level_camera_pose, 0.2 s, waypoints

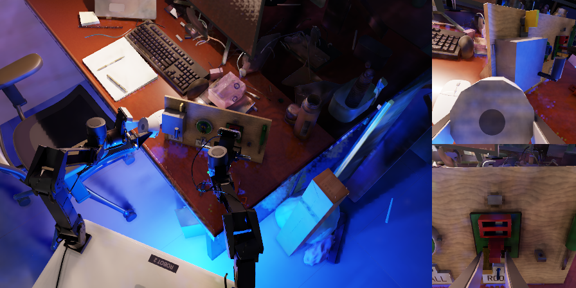R 52 1121 680, 26 33 91, 96 1 -28, 25. L -262 1133 739, 83 24 50, 54 -22 -81, 71. Camera 1244, 0 86 51, 100 0 0
R513780420526533591596501472025 L434783435583524550554478419071

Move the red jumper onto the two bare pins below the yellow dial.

R514781422526534591596500473025 L434783435583524550554478419030
